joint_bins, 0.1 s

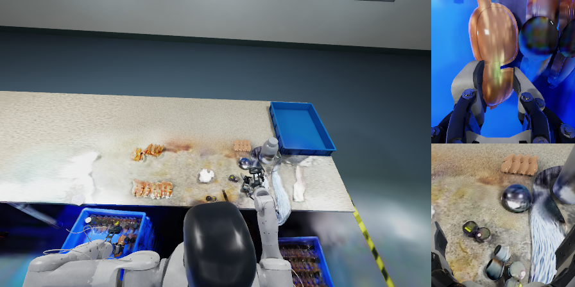R joints -81 -71 89 -118 -71 1 53, 556 -234 386, 95 16 -27, 17 -99 0, 126. L joints 64 10 5 -102 2 -2 -7, 157 552 109, 26 0 -97, 0 -100 0, 28. Camera -54 5 1363, 65 -1 -76, 2 -100 3

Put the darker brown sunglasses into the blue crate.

128 128 128 128 128 128 128 255 128 126 129 129 128 129 129 43
